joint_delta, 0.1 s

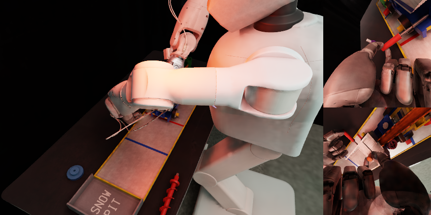R joints 135 -12 -68 115 -127 -27 -12, 355 -51 147, 39 1 -92, -7 -100 -4, 14, tips -49 -82 194, -46 -104 195, -28 -77 96, -8 -81 90, 9 -89 81. L joints 97 -16 -50 62 38 8 -28, 485 -3 58, -22 -92 -31, 3 31 -95, 11, tips -48 83 191, -48 103 192, -29 79 95, -10 81 92, 9 87 82. Camera 94 682 765, 27 -68 -68, -93 -36 0

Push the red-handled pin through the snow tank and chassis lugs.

R493500502478523479534486t500500500i500500500m500500500 L500500500500500500500489t500500500r500500500l500500500
